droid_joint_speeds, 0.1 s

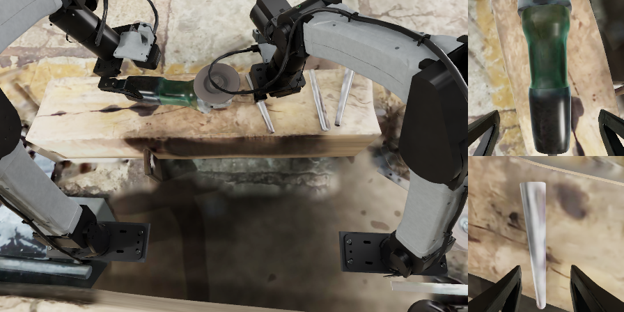R joints 35 121 93 -55 -8 16, 338 -44 190, 1 18 -98, 33 -93 -17, 50. L joints -1 111 87 -68 25 99, 352 229 242, -5 -42 -91, -99 17 -2, 98. Camera 14 9 787, 28 3 -96, 4 -100 -2

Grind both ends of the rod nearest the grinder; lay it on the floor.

[0.00, 0.06, -0.08, 0.15, 0.00, 0.00, 0.49, 0.00, 0.08, -0.22, 0.31, -0.01, 0.01, 0.00]
